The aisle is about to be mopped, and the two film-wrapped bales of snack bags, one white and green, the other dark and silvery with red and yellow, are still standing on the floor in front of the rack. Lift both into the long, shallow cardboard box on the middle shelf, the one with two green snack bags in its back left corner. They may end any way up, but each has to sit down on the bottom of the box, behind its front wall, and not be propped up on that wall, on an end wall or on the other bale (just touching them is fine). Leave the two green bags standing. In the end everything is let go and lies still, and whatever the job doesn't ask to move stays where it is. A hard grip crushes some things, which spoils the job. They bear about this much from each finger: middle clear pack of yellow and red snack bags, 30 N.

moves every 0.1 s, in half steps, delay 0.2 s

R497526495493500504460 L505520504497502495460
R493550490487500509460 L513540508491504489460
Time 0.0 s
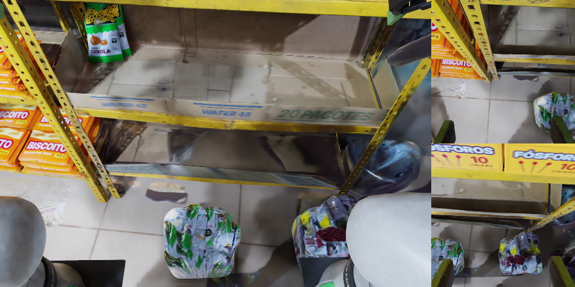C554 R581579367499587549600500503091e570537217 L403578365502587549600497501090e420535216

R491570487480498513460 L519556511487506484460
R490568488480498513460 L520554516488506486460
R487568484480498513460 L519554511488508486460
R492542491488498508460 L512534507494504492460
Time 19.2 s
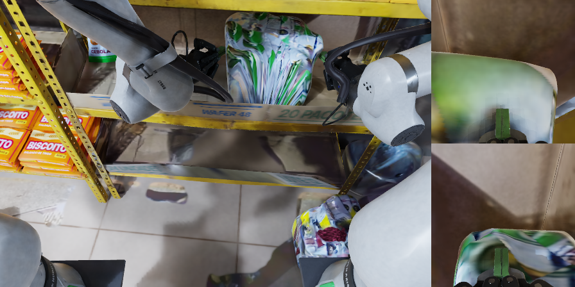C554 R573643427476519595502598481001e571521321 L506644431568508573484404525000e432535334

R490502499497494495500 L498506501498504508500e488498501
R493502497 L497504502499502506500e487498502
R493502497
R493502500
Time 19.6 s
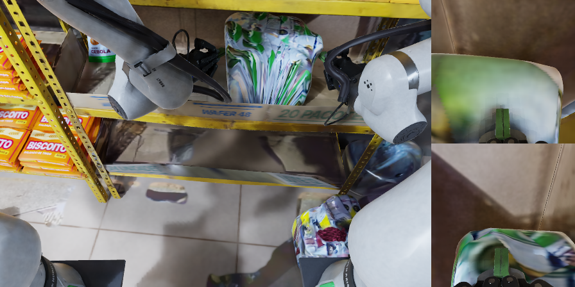C554 R573644427475521595505598480001e571520321 L506645431569512572490404525000e432534334

R493502500 L505502497
R493500500
R493500500
R493500500
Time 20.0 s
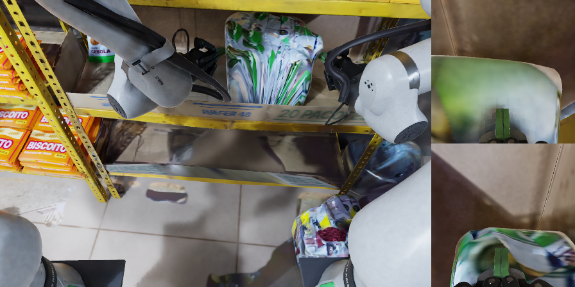C554 R573644427475521594506598479001e571520321 L505645431569512572491404525000e431534334

R496502501
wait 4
R502500496492502503500 L498500501501502504500
R509500492483504504500 L494500502501502509500
R516492473476506504500 L493498500503504512500
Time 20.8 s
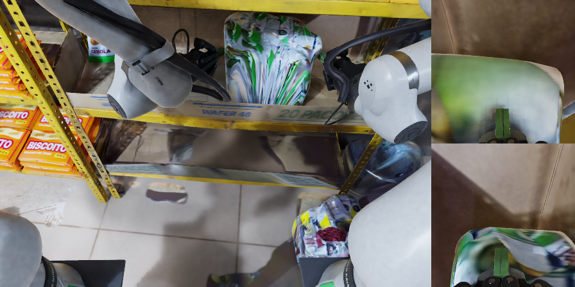C554 R572644427474522594505598479001e571520320 L505645431569512571491404525000e431534334

R523484458476506507500 L493496497503506512500
R524482439480506506500 L497498492502506511500
R523484430483504504500 L496500491503504508500
R517488443489504502500 L499498491
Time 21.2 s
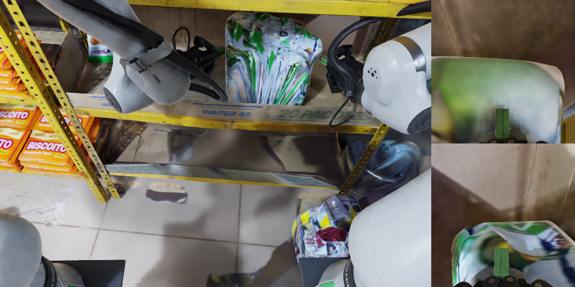C554 R573644422475534591501594465001e571517314 L505644431570515570498403524000e431533333

R516496444489504502500 L496500491502502503500
R512508439488502503500 L496498491503502505500
R511510430487502502500 L497498488503502505500
R512506432488502501500 L496498491502502503500e489496498
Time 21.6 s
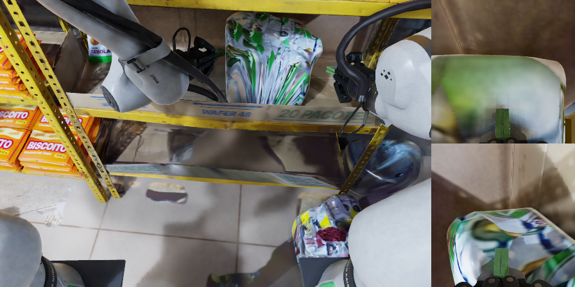C554 R575642411475542587499590456001e573512302 L505645430571517568502403522000e431532332

R510514431486502500500 L497498495502502503500e487496499
R507518435487500502500 L496498498
R511522437487500502500 L501500497501502504500
R510528436486500500500 L504500495
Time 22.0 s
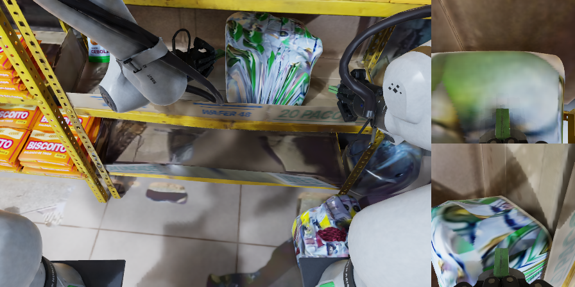C554 R574646396474551582498585447001e574510293 L504644428572518567505402521000e430532332

R510530438484500498500 L502500499502502503500
R509530441486500497500 L512500499
R514532441484500498500 L521500498503504501500
R514530445486500497500 L523500499
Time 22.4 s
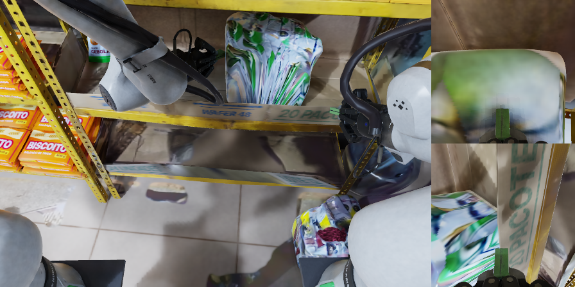C554 R574653382472561574500577437001e575510289 L505644428572518567507402520000e430532332

R517524457488500496500 L545502496500506500500
R519522463488500496500 L570502494500508500500
R521520467488500496500 L579502493500508500500
R521518474491500497500 L567504496500506500500
